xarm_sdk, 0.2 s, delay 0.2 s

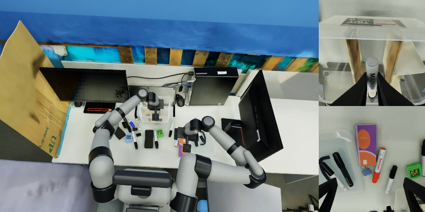R 311 -192 181, 0 1 -100, 4 100 1, 89. L 535 -5 141, 20 1 -98, -6 100 0, 13. Camera -107 -45 1202, 53 1 -85, 5 -100 2
right.set_servo_cartesian([310.9, -191.6, 180.9, 179.6, 0.2, 177.9])
right.set_gripper_position(843)
left.set_servo_cartesian([535.3, -5.3, 140.8, -179.9, 11.7, -176.7])
left.set_gripper_position(120)

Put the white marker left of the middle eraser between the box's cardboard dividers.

left.set_servo_cartesian([536.7, -8.7, 77.9, -179.7, 4.7, -176.8])
left.set_gripper_position(82)
